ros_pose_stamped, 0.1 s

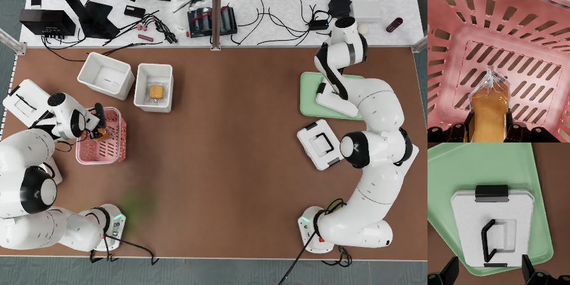R 710 -631 177, -16 -37 -91, 92 -39 0, 77. L 433 587 86, -13 -4 -99, -94 -32 14, 39. Camera 142 -3 1302, 19 0 -98, 1 -100 0
right_pose: {position: {x: 0.7101, y: -0.6310, z: 0.1772}, orientation: {x: 0.816, y: 0.539, z: -0.175, w: 0.114}}
right_gripper: {position: 0.0765}
left_pose: {position: {x: 0.4330, y: 0.5874, z: 0.0861}, orientation: {x: 0.810, y: -0.582, z: -0.043, w: 0.053}}
left_gripper: {position: 0.0392}

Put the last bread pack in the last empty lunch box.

right_pose: {position: {x: 0.7100, y: -0.6310, z: 0.1771}, orientation: {x: 0.815, y: 0.540, z: -0.175, w: 0.114}}
right_gripper: {position: 0.0768}
left_pose: {position: {x: 0.4329, y: 0.5894, z: 0.1368}, orientation: {x: 0.815, y: -0.576, z: -0.042, w: 0.049}}
left_gripper: {position: 0.0393}
